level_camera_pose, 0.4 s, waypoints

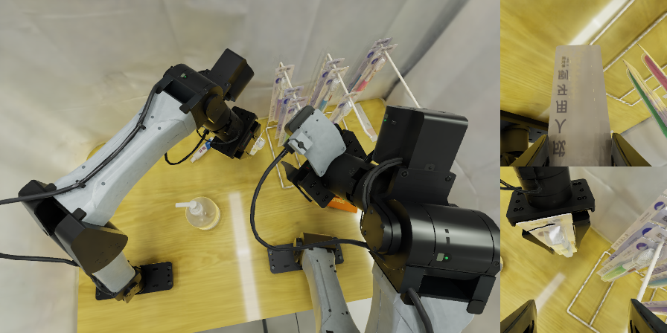R 81 382 153, -44 67 60, 67 -20 72, 60. L -2 526 225, 43 90 -4, 51 -21 83, 40. Camera 723, -1 95 32, 100 1 0
R520596288456567560567480572060 L500632306543590496551479583040

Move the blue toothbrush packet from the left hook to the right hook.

R513594287443564551551478583062 L500632306543590496552479583037
